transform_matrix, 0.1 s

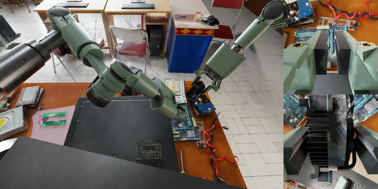R 542 -160 248, -24 38 -89, -61 -77 -17, 48. L 399 -91 249, 26 -57 -78, -96 -25 -13, 9. Base. Head 12 52. Camera 103 12 708, 60 12 -79, 21 -98 1
right matrix: 0.756 -0.611 -0.236 0.542 -0.508 -0.774 0.378 -0.160 -0.414 -0.166 -0.895 0.248; gripper: 0.048
left matrix: 0.119 -0.959 0.257 0.399 -0.781 -0.250 -0.572 -0.091 0.613 -0.133 -0.779 0.249; gripper: 0.009
base: 0.000 0.000 0.000
head: 0.208 0.907

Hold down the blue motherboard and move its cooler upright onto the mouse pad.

right matrix: 0.625 -0.746 -0.230 0.541 -0.603 -0.649 0.464 -0.142 -0.496 -0.151 -0.855 0.262; gripper: 0.005
left matrix: 0.089 -0.970 0.225 0.429 -0.701 -0.222 -0.678 -0.065 0.707 -0.097 -0.700 0.269; gripper: 0.029
base: 0.000 0.000 -0.001
head: 0.208 0.904
